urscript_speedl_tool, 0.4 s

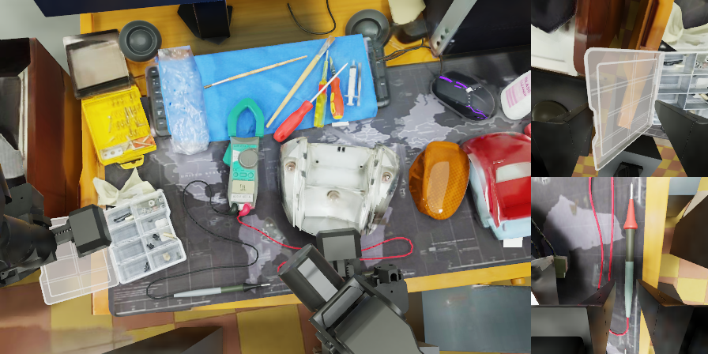R 122 723 32, 11 94 33, 12 32 -94, 24. L -309 678 67, 1 100 0, 93 -1 36, 69. Camera 752, 0 96 27, 100 0 0

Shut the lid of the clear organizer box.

speedl(in_tool([-0.002, 0.005, 0.014, 0.00, 0.00, 0.00]), a=5) # right
rq_move(184) # right
speedl(in_tool([-0.001, 0.040, -0.041, 0.00, 0.00, 0.00]), a=5) # left
rq_move(49) # left
